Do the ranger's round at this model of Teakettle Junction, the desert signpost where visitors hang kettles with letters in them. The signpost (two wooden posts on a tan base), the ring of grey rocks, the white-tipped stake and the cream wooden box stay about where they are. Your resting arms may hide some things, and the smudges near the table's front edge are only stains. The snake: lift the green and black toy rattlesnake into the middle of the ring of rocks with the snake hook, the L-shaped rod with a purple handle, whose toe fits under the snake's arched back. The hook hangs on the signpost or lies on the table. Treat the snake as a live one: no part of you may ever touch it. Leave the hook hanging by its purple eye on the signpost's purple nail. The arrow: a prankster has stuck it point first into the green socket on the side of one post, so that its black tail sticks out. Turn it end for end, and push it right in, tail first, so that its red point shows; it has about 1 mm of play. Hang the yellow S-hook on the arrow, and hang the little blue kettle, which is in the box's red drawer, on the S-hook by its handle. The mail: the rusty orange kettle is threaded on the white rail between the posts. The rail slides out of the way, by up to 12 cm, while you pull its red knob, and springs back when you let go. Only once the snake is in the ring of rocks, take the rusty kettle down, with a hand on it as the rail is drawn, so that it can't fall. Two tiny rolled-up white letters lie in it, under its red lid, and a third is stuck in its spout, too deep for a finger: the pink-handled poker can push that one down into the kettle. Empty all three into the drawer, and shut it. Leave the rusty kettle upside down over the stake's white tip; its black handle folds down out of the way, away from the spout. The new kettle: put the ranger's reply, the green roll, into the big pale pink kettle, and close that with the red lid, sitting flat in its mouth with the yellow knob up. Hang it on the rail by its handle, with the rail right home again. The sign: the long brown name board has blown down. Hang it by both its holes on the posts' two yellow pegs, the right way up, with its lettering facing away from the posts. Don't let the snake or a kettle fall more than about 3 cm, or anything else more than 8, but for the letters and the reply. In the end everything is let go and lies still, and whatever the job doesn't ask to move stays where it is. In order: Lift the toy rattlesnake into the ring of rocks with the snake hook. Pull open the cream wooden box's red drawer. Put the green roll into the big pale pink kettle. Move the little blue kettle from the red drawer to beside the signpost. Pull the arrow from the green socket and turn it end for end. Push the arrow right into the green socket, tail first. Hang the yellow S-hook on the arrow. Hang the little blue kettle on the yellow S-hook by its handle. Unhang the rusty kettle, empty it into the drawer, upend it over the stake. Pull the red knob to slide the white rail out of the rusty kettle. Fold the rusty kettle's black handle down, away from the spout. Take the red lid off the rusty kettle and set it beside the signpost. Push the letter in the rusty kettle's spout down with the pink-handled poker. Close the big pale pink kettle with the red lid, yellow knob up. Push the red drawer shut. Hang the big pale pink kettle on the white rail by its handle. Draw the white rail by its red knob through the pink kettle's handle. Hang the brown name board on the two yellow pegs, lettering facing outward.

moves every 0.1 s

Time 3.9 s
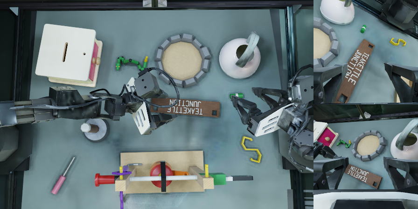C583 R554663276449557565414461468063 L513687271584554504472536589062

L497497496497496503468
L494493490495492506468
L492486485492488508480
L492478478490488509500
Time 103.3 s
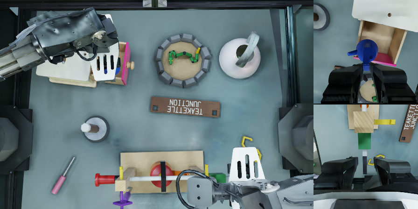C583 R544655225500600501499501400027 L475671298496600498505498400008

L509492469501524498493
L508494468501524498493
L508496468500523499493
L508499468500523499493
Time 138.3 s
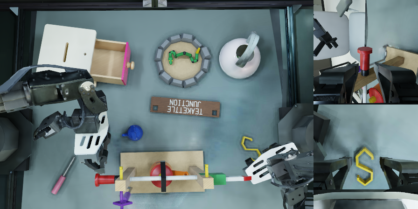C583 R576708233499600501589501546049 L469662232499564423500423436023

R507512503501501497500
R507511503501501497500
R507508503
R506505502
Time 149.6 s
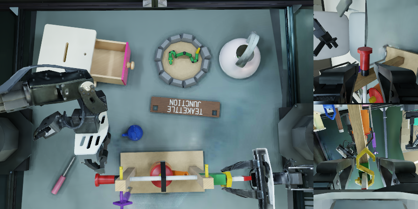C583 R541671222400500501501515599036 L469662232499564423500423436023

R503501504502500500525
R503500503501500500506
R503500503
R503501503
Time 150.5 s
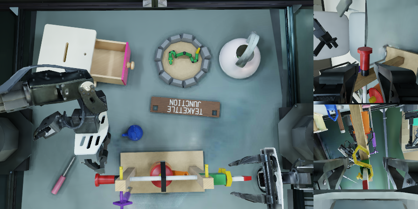C583 R546672223400501501501516599061 L469662232499564423500423436023

R514509516486502489500
R513512519484502487500
R512514521482503486500
R510516522482504486500
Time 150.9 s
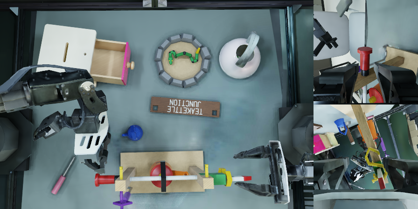C583 R550674228401514503508536593061 L469662232499564423500423436023

R508517523482505486500
R507517525482506486500
R505516524482507487500
R504516522482508487500
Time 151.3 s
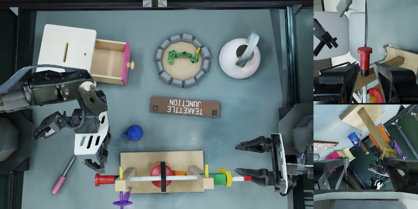C583 R552679235405532505523557578061 L469662232499564423500423436023

R502514519482508488500
R500513517482508488500
R497510515483508489500
R494506512482509489500
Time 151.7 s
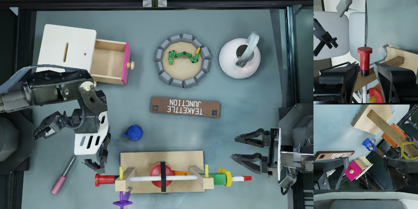C583 R552684242412547506540568561061 L469662232499564423500423436023

R492502510482509490500
R490501509481508491500
R489501509480508491500
R487501511480508491500
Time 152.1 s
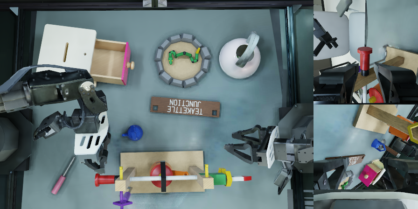C583 R549685246418557504554575539061 L469662232499564423500423436023

R485501511480508492500
R485504512479508492500
R484505512478507493500
R482505513477508494500
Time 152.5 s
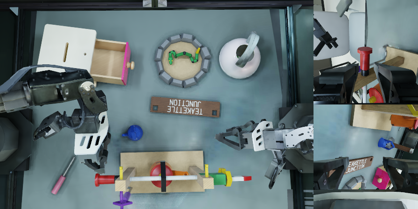C583 R545686250423564498563576520061 L469662232499564423500423436023

R479505512477508495500
R478506510477508495500
R476506509477508496500
R475506509477508496500
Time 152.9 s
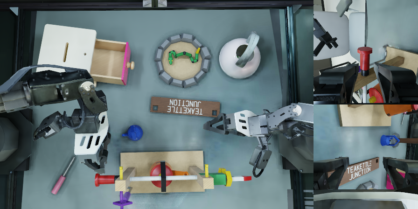C583 R537689255427567487568573490061 L469662232499564423500423436023

R474507507477508497500
R473507506477509497500
R471506505477509498500
R471505504477509498500
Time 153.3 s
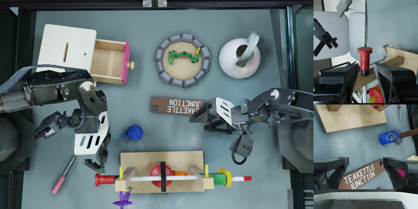C583 R529692258428565476569564465061 L469662232499564423500423436023

R471505504477510498500
R470504504477510499500
R470505504477509499500
R470504504477509500500
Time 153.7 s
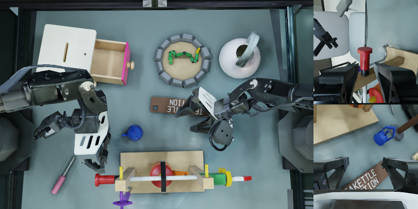C583 R519695259426560468565549442061 L469662232499564423500423436023

R470504503478509500500
R471504502478510499500
R470503502478510500500
R470503502477510500500
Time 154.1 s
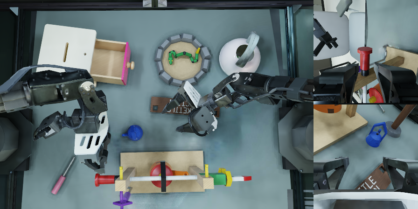C583 R509699261423552463558531424061 L469662232499564423500423436023

R471502499477509500500
R472502498478508500500
R474501497479508501500
R477500494481507501500
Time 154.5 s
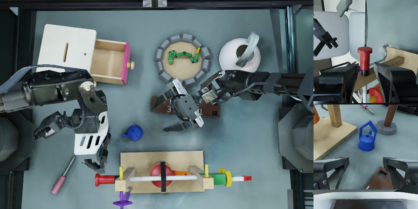C583 R501702262420543459549508413061 L469662232499564423500423436023

R484497493486504501500
R487496492493502502500
R488496493497501502500
R489496492
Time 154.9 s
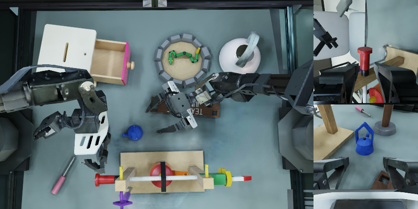C583 R497704261418540459545501411061 L469662232499564423500423436023

R489496492
R490496493
R490496493
R490495493
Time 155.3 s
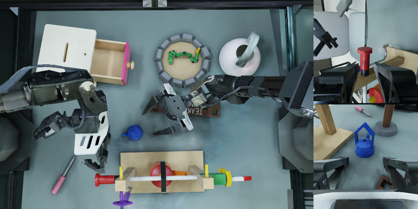C583 R494705259418540459545500411061 L469662232499564423500423436023

R492494494
R495493496
R496492497
R497492498
R498493497
R498493497
R497492497
R497492497
R497492497
R497492497
R497492497
R498492497
R498492497
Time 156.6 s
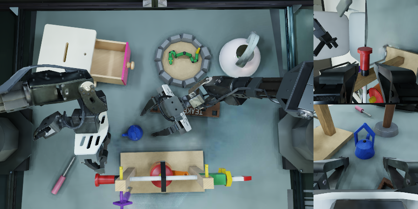C583 R493705259418540458545500411061 L469662232499564423500423436023

R498492497
R498492498
R498493499
R498493499
R498494499
R499494499
R499494499
R499496499
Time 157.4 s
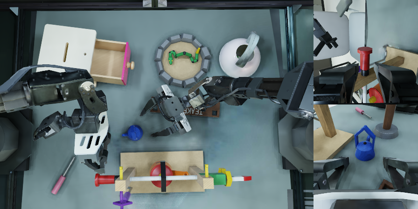C583 R493704258418539458546501411061 L469662232499564423500423436023

R499496499
R499497499
R499497499
R500497499
R500497500
R499497500
R499497500
R500497499
R499497500
R500497499
R499498499
R500497499
R493500496
R487503493
R489504493
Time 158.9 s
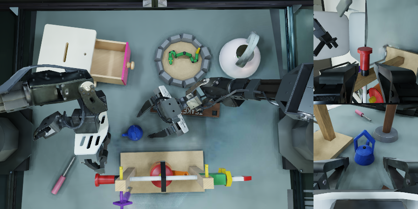C583 R490704257418538458546502411061 L469662232499564423500423436023

R490507492
R490508495
R489507495
R493506496
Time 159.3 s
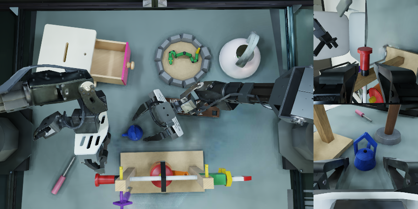C583 R487705255418538458546502411061 L469662232499564423500423436023

R493505497
R494505497
R493505497
R493506496
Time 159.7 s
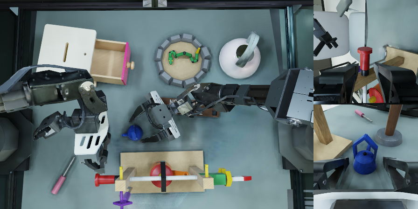C583 R484706254418538458546502411061 L469662232499564423500423436023

R493506496
R495505497
R498503499
R500503500
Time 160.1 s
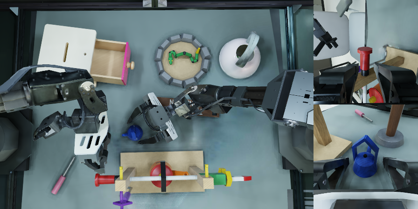C583 R483706253418538458546502411061 L469662232499564423500423436023

R500503501
R500503501
R500503500
R500503501
R500502500
R500503501
R500502500
R500503500
R500503500
R500502500
R500503500
R500502500
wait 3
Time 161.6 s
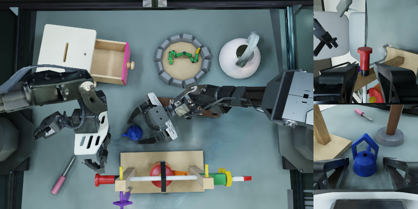C583 R483707253418539458546501411061 L469662232499564423500423436023

R500500500499500500460
R500500500499500500460
R500500500500500500460
R500500500500500500460
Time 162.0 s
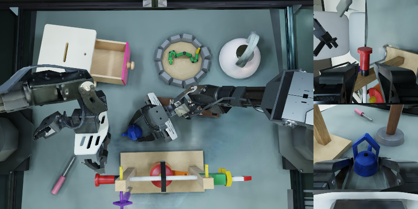C583 R483707253418538458546500411045 L469662232499564423500423436023

R500499501500500500460
R500500501500500500460
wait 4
R501484500
R500467500
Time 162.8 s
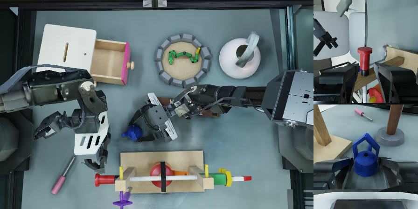C583 R483705253418539458546499411045 L469662232499564423500423436023

R503448501501508504490
R507438502501515506490
R512437499501520506490
R514438498500521506490
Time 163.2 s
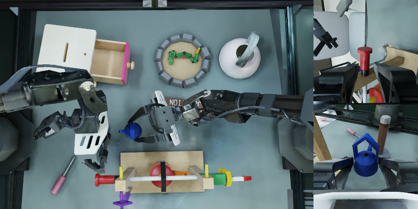C583 R484685254410534474529503404045 L469662232499564423500423436023

R515444497499521505490
R514447498498520504490
R512454497497518502490
R511458496496516502490
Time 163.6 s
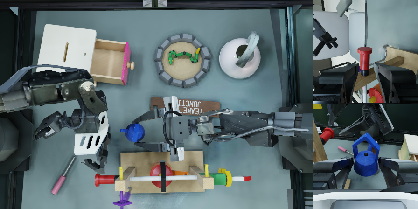C583 R487666252404528495506504400045 L469662232499564423500423436023

R510463495496513501490
R509467495496511501490
R506469494495509502490
R504470494495508502490
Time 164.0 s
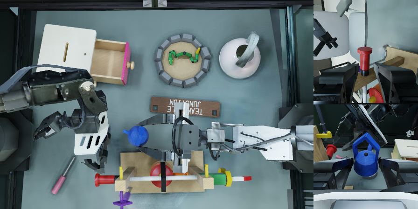C583 R490656251404527505495501400045 L469662232499564423500423436023

R502469492494507503490
R502470491494506503490
R502472489495506504490
R503476487495506504490
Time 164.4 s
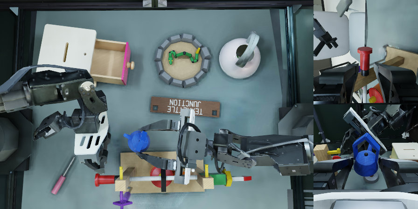C583 R491647247404524512487496401045 L469662232499564423500423436023

R504478484494507504490
R504479482495508503490
R505481478495509502490
R506482474496510501490
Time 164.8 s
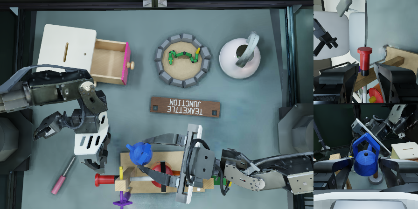C583 R493641240405522520477490403045 L469662232499564423500423436023

R508485468496512500490
R509488463495514498490
R506495473497511497490
R508500472498511496490
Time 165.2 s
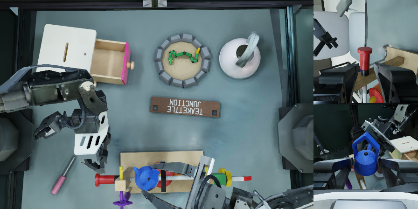C583 R496637229408525531465486407045 L469662232499564423500423436023

R510504473498514495490
R510504472498512495490
R515510470499512495490
R518516475499514495490
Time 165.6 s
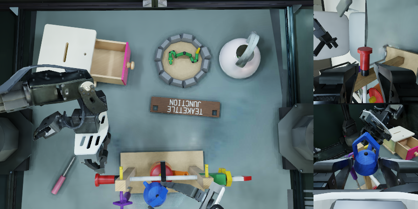C583 R500641220418533546447485416045 L469662232499564423500423436023

R518517478499513495490
R521519479499512496490
R523522484499512496490
R525524485499512496490
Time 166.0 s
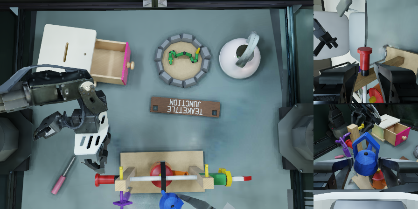C583 R509649214429540558433487427045 L469662232499564423500423436023

R517516490500508498490
R518516491500508498490
R521521493499509498490
R526526491499511497490
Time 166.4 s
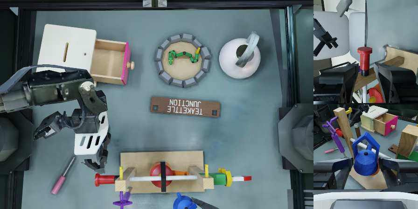C583 R517657210438544565424488436045 L469662232499564423500423436023

R518519492500507498490
R519519494501508497490
R521522495500509497490
R526526494499511497490
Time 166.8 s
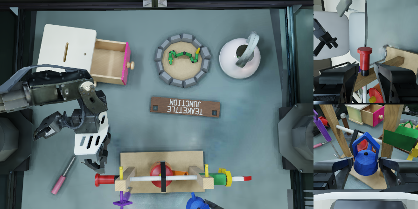C583 R524664209447547570418490444045 L469662232499564423500423436023

R519517495500507498490
R520518499500509498490
R523521501500511498490
R526525501500513497490
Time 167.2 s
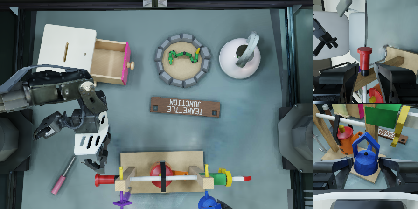C583 R533673207459550576410492457045 L469662232499564423500423436023

R516516501500508497490
R513512507500508497490
R512510510500510498490
R512511513501511498490
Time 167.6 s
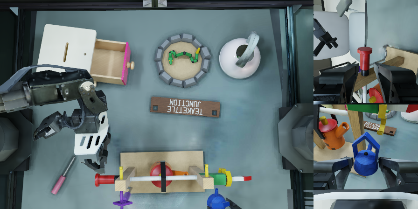C583 R539678208470553579405494468045 L469662232499564423500423436023

R508508512501508498490
R503505514501504499490
R501504515
R499502516
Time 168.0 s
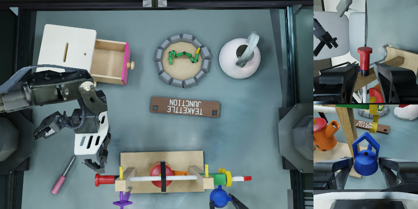C583 R541681211475554580404496473045 L469662232499564423500423436023

R498500515
R498498515
R498498515
R498498515
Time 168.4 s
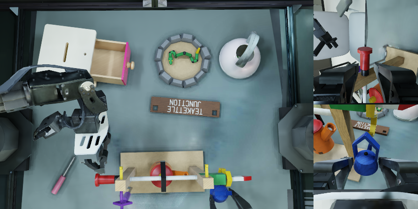C583 R541681214475554580404496473045 L469662232499564423500423436023

R498498512
R497498509
R497498507
R498498506
R498497506
R498497505
R498497505
R498498506
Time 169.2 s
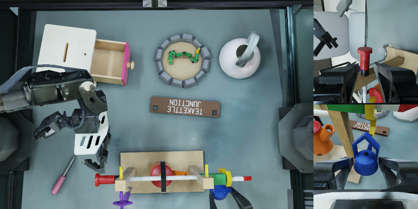C583 R541681215475554580404496473045 L469662232499564423500423436023

R498497506
R498498505
R498498504
R499499504
R499499504
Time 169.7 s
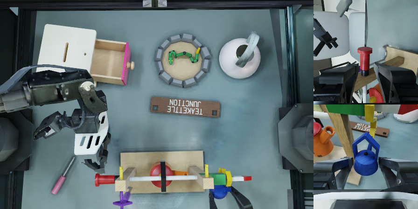C583 R541681216475554581404495473045 L469662232499564423500423436023

R499499503
R499499503
R499499502
R499499502
R499499502
R499499502
R499499502
R499499502
R499499502
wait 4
R501501506500501498490
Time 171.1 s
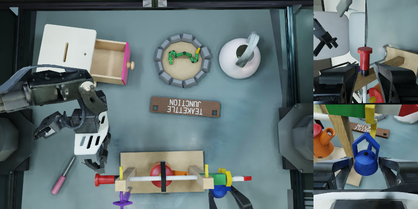C583 R541681217475553581404495473045 L469662232499564423500423436023

R501502511499501498490
R501504514
R501505515
R500506514
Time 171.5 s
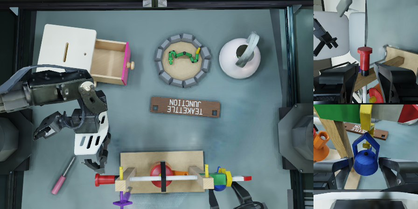C583 R541681221476554581403496474045 L469662232499564423500423436023

R500507512
R500506508
R500507505
R500508502
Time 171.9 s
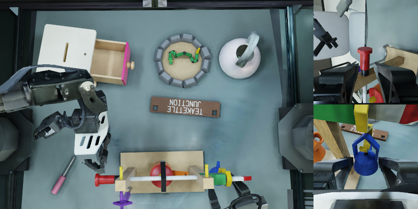C583 R541684224476554580404497474045 L469662232499564423500423436023

R500508502
R500508502503501499490
R500508502505501499490
R500508502506501499490
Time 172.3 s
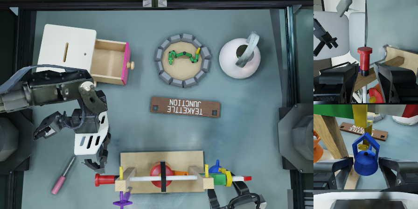C583 R541686225477552582403498474045 L469662232499564423500423436023

R500507501506500500490
R500506500506500500490
R500506500506500500490
R500504499504500500490
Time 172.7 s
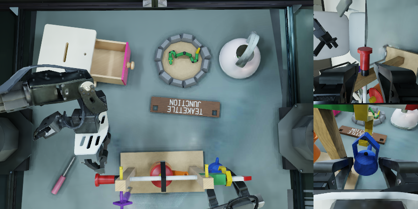C583 R541687227477547585403500475045 L469662232499564423500423436023

R500504498
R500504497
R500504496
R501504496
R500503496
R500503496
R500504495
R501504496
R500503496
R500504495
R500504495
R500504495
R500504496500500500518
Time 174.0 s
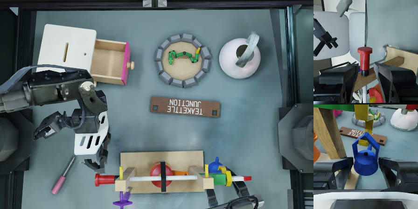C583 R541687227477545586403500475045 L469662232499564423500423436023

R500504496500500500518
R501503496499500500516
R500502496
R500501496
